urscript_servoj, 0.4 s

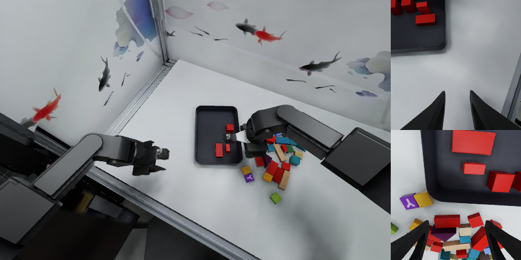R joints -31 29 54 -76 -24 55 68, 479 -173 86, 1 -1 -100, 100 5 0, 74. L joints 10 -34 -33 91 8 -61 -29, 405 134 112, 6 -57 -82, -99 4 -10, 32. Torso joints 0. Base. Camera 218 24 682, 49 0 -87, 0 -100 0
servoj([-0.5412, 0.4992, 0.9500, -1.3266, -0.4126, 0.9560, 1.1951]) # right
rq_move(67) # right
servoj([0.1827, -0.5932, -0.5744, 1.5909, 0.1454, -1.0705, -0.5040]) # left
rq_move(172) # left
set_torso([0.000])
set_base([0.000, 0.000, 0.0000])

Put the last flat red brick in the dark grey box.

servoj([-0.5276, 0.5928, 0.9500, -1.3649, -0.3802, 1.0042, 1.1075]) # right
rq_move(64) # right
rq_move(169) # left
set_base([0.000, 0.000, 0.0002])
